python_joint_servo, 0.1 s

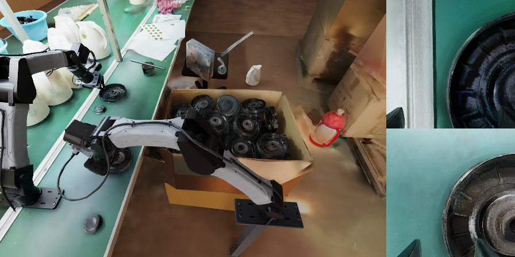R joints 81 140 127 -52 4 6, 102 168 66, 13 41 -90, 96 -29 1, 38. L joints -4 133 112 -44 0 0, 551 366 53, 42 -2 -91, -6 -100 0, 62. Camera -230 -170 672, 65 4 -76, 6 -100 0
right.servo_j([1.416, 2.442, 2.208, -0.900, 0.068, 0.113])
right.gripper.move(0.038)
left.servo_j([-0.062, 2.319, 1.947, -0.761, -0.002, -0.008])
left.gripper.move(0.062)

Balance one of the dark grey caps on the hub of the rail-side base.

right.servo_j([1.357, 2.241, 2.017, -0.840, 0.094, 0.162])
left.servo_j([-0.078, 2.135, 1.806, -0.755, 0.003, -0.001])
left.gripper.move(0.085)
